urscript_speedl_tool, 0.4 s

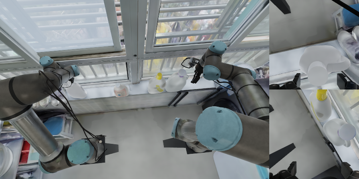R 409 834 455, 0 100 0, 42 0 91, 88. L -591 1022 529, 1 100 3, -99 0 13, 73. Camera 1339, -1 92 40, 100 1 0

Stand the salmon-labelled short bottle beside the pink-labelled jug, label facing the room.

speedl(in_tool([0.001, 0.000, 0.001, 0.00, 0.00, 0.00]), a=5) # right
rq_move(0) # right
speedl(in_tool([-0.001, -0.001, 0.028, 0.00, 0.00, 0.00]), a=5) # left
rq_move(44) # left
